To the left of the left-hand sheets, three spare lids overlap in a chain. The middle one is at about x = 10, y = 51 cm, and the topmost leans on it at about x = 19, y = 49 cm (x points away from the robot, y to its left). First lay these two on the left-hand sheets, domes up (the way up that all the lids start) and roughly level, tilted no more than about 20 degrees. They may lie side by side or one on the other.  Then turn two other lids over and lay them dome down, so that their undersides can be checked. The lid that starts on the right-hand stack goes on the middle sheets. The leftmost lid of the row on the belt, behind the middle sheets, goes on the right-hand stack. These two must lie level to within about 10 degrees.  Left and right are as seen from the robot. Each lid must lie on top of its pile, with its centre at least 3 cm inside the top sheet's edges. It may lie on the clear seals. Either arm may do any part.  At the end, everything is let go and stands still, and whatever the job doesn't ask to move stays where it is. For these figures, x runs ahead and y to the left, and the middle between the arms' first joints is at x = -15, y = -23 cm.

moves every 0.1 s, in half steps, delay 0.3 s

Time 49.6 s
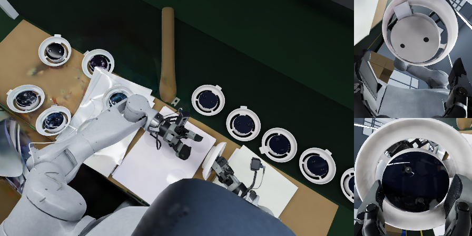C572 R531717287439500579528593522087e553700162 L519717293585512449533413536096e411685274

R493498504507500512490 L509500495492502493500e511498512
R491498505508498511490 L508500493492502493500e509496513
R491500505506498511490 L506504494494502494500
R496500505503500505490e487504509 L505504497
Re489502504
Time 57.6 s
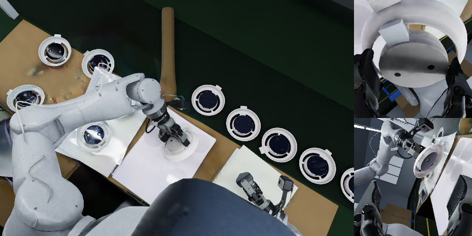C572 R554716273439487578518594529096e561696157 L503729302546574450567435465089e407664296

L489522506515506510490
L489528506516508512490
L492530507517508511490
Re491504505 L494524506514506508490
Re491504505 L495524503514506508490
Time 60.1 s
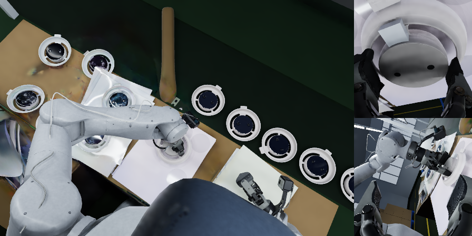C572 R554716273439487578518594529096e560697157 L498755305503600495563494423089e422666301

Re491504505 L496512505506502503490
Re491504505 L495512507e507494505
L497512506e507494505
L496512509
L497508506
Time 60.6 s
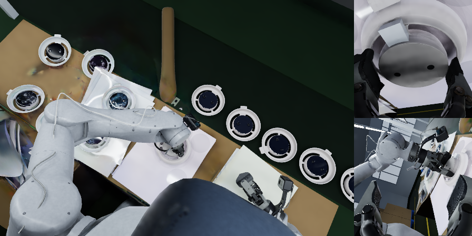C572 R554716273439487578518594529096e559697157 L498758305501600499562499421089e424666301

L497504506
L496504505
L496504505
L496504505
L496504505
L497502504
L497502504
hold
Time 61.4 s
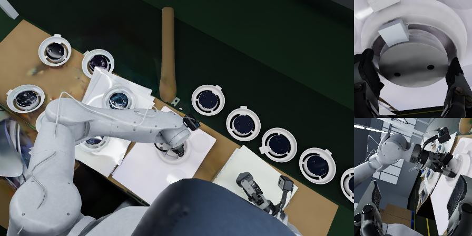C572 R554716273439487578518594529096e559697158 L498759305500600500562500421089e424666302

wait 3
L500500500500500500514
L500498500500500500508
L500498500500500500506
hold
L500476500
L500456500
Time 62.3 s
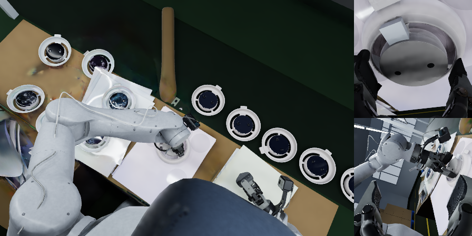C572 R554716273439487578518594529096e559697158 L497759306500600500562500422097e424665302

L511426512504500495500
L520408521507498492500
L524434528506500490500
L521472525505500493500
L517490523504498495500
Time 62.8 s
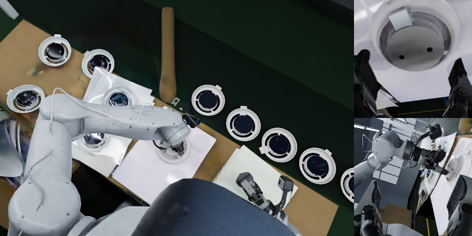C572 R554716273439487578518594529096e559697158 L498749307501600502562501422097e422662303

L520490523504498495500
L521488525504498495500
L521488525504500495500
L521490525504500495500
L513494516
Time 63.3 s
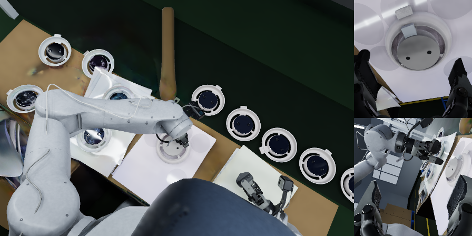C572 R554716273439487578518594529096e559697158 L502742313506600506563501422097e422659305

L513496516503498496500
L519496522503498494500
L521496525503500494500
L520498523504500495500e512494505
L520498523504498495500
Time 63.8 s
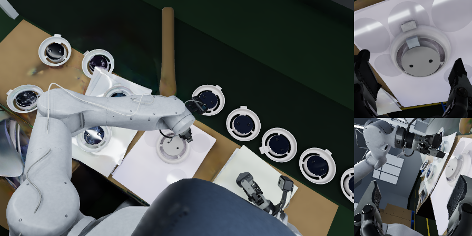C572 R554716273439487578518594529096e559697158 L506741318509599509564501423097e424659306

L518498524
L518500524503498496500
L514498517
L513498516503500496500
L518500520504500495500
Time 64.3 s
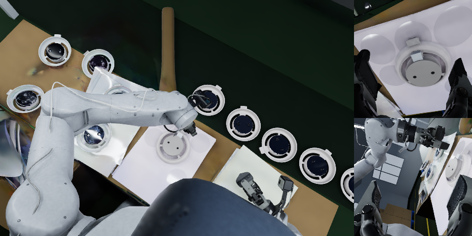C572 R554716273439487578518594529096e559697158 L511741324513598512564501423097e426658306

L521500525504498495500
L521500525504498495500
L521500525504498495500
L520500523504500495500
L521498525503500494500
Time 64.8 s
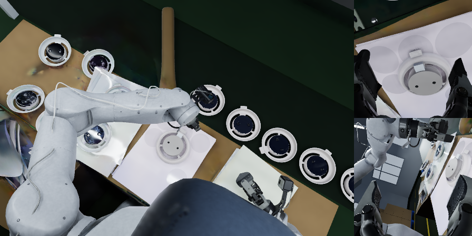C572 R554716273439487578518594529096e559697158 L514741329516597515565501424097e428659306

L514498517
L513500516
L518502520503498496500
L521500525504498495500
L520500523504498495500
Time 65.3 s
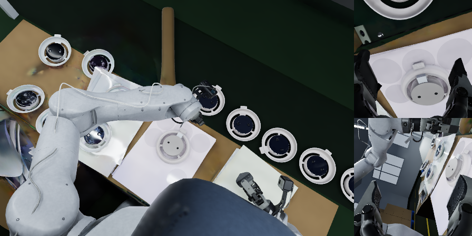C572 R554716273439487578518594529096e559697158 L518741334520596518565501424097e431660306

L521500525504498495500
L521502525504500495500
L521502525503500494500e514514492
L513500516e508512493
L512502514501498497500
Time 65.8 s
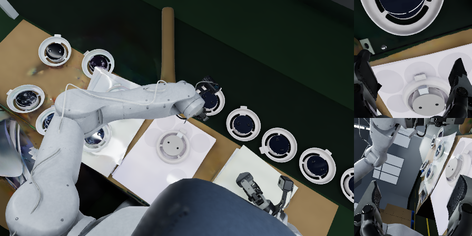C572 R554716273439487578518594529096e559697158 L522742340522595521566501425097e434661306

L517504518503498496500
L520502523504498495500
L518502524504498495500
L520502523
L521502525504500495500
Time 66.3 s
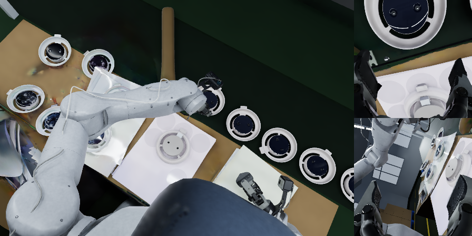C572 R554716273439487578518594529096e559697158 L526743345526593524566501425097e438663305

L521502525503498494500
L511502517
L512506514503498496500
L517508518504500495500
L518510520503500496500
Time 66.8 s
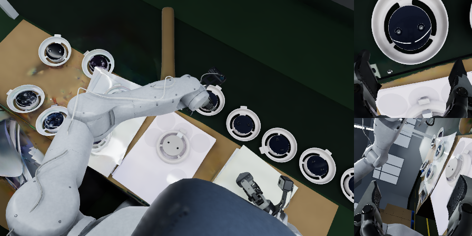C572 R554716273439487578518594529096e559697158 L530744351529592527567501426097e442663305

L516510521503498496500
L515508519504498495500
L514508517
L512508514501500497500
L512506514503498496500
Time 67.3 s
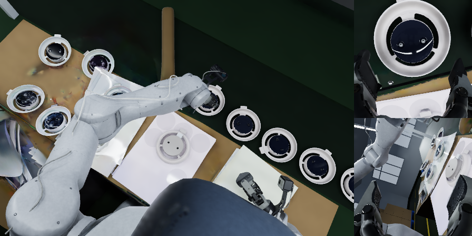C572 R554716273439487578518594529096e559697158 L534746356532590530568501426097e446665304

L509504513
L506502506
L505504504501500497500
L505508504
L503512501502500499500
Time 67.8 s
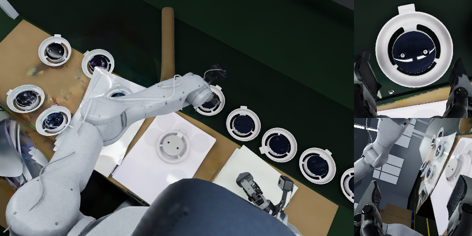C572 R554716273439487578518594529096e559697158 L536749359534588532568501427097e450665303

L502512499
L502512499501500497500
L500512500
L499512498
L502510499502498499500
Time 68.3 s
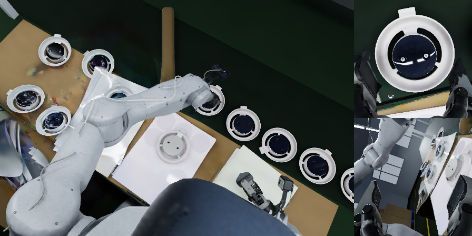C572 R554716273439487578518594529096e559697158 L537750360535587533568501427097e451666302

L504510498
L502510499
L503510501501500497500
L503510501e501512490
L502512499
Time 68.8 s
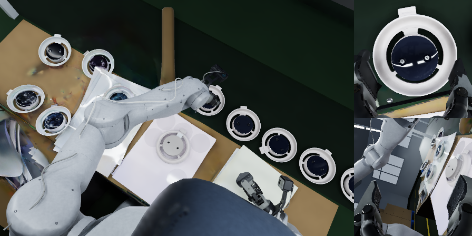C572 R554716273439487578518594529096e559697158 L537753360536587535569501427097e451667301

L503508496
hold
hold
hold
hold
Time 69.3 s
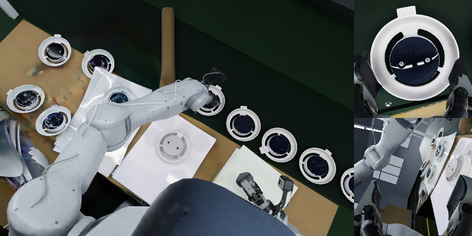C572 R554716273439487578518594529096e559697158 L537755360537586535568500427097e452669300

L501508497
L498516496
L497518495
L498518496
L500516496
L499514494499500498500
L498512496
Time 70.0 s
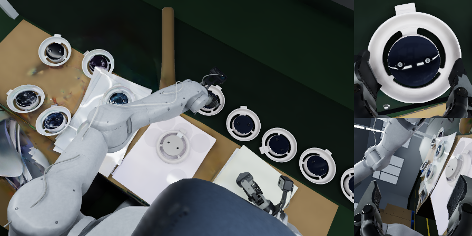C572 R554716273439487578518594529096e559697158 L537757360537586535569500427097e453670299

L496512497
L499510498
L501510497
L502510499
L500510500
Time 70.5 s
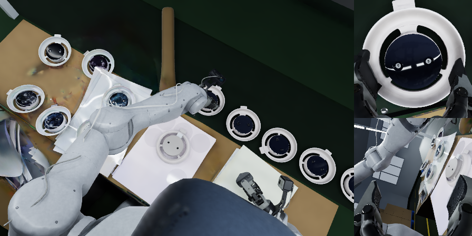C572 R554716273439487578518594529096e559697158 L537760359538586535569500427097e454671298

L500510500
L499510498
L499512498
L499512498
L499512498
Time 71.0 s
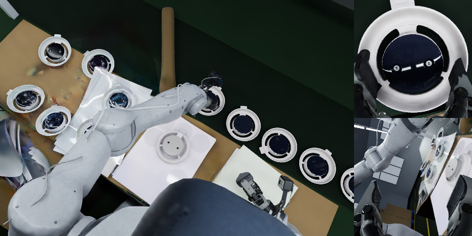C572 R554716273439487578518594529096e559697158 L537763359538586535569499427097e456671297

L499510498
L499506498
hold
hold
hold
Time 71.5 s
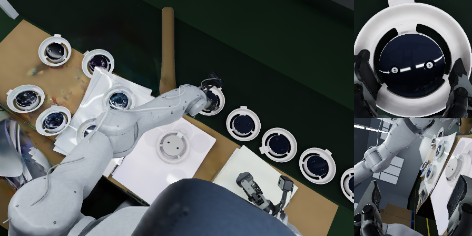C572 R554716273439487578518594529096e559697158 L537765359538586535569499427097e458672296

R499500503500498500500 L500500500501500502460
R497500504497496499500 L500500500500500500460
R497500506497494499500 L502498499500500500464
R494500506499492498500 L500498500500500500464
R497500506497494499500 L498486501500500500464
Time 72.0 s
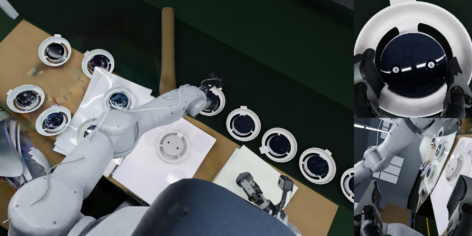C572 R554716273438488578518594529096e559697158 L537765359538586535569500427087e458672296

R497500506 L496474502
R496500505499496498500 L497468504
R497502504 L502478504
R499502503499496498500 L503476505500500496490
L501470502496500493490
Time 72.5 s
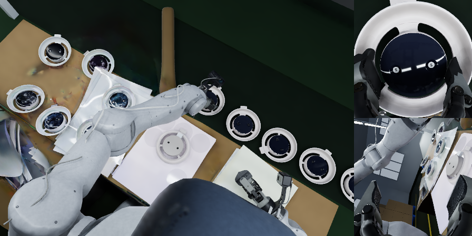C572 R553716274435489575517594528096e561697160 L536763359537586535569500427087e455671297

R499500503498496501500 L497466504496498493490
L497468504496498493490
R499500503 L499468503495500491490
R498502501499498498500 L499468503495500491490
Re516494500 L499476503
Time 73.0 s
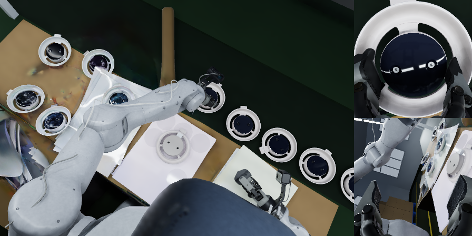C572 R552716275433490573516595528096e562698161 L536757360540586533569496427087e450670299

R498502501e518494499 L501476497496500493490
R498502501497496499500 L499472494494500489490
R497500504 L495468496494500489490
L497468495492500490490
R496500502500498500500 L499468494494500489490
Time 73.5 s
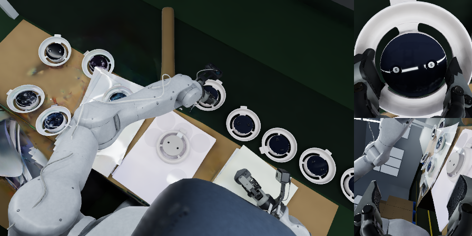C572 R552716275432491572517595527096e564697162 L535750359546584529568488428087e444669301

R497500504500496500500 L499468494494498489490
L498478496496498493490
L500480491495500491490
R496502502497498499500 L499478482494500489490
R496502502 L497476481494500489490
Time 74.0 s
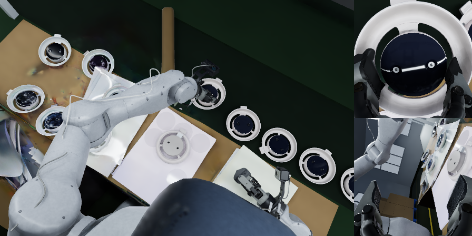C572 R551716276430491571516595527096e565697163 L534743358552582525567479429087e437668302

R499500503 L498476480494500489490e474510489
R497500504500496500500e518494504 L498476480493498488490e475512488
R496500502e518494504 L498476480492498489490
L499482489496500493490
R499502503497498499500 L499484487496500493490
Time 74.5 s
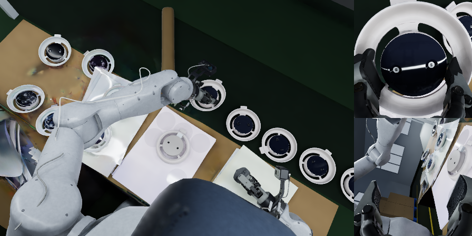C572 R551716276429492570516595527096e566697163 L533739354558579521566470430087e431669301

L499484478494500489490
R498500501 L497482474494500489490
R496502502497496499500 L497484474494500489490
R496502502 L500482475493498488490
R497500504 L498482476494498489490
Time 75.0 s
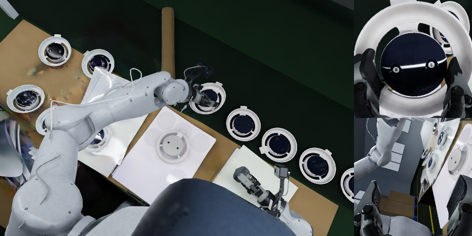C572 R551716277428492569515595527096e568696164 L533735348565575517563460433087e425670298

L499488482496500493490
R497500504499498498500e515494503 L499488482496500493490
R497500504499496498500e516494505 L499486478494500489490
L499486473493500488490
R498500501 L497488474492500490490
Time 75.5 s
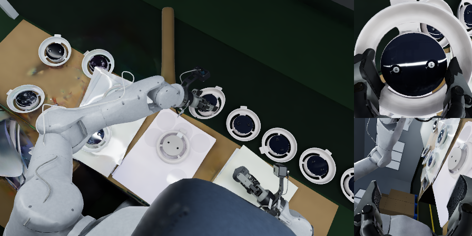C572 R550716277427493568515595526096e568696165 L532732343570570514560453436087e420671296

R496500502498496501500 L499486473492500490490
R496500502 L499484473494498489490e480512481
R497500504 L498490480496498493490e487510484
R497500504 L498492480496500493490
R497500504497498499500e514494504 L499488478494500489490
